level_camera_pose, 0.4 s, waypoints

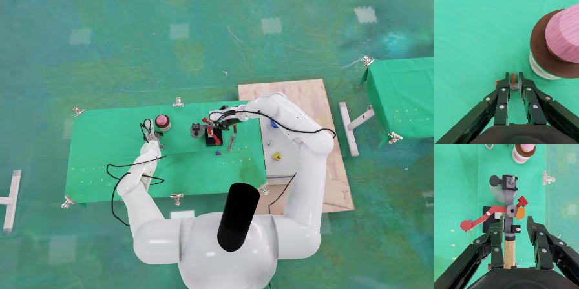R -5 1092 469, -49 85 21, -6 -27 96, 36. L -389 1376 515, -21 80 56, 96 7 27, 15. Camera 1415, 0 95 30, 100 0 0
R499773367451585521494473596036 L403844379479580556596507527015

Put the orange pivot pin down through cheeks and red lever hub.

R500764371446581522533496594036 L403844379479580556596507527014
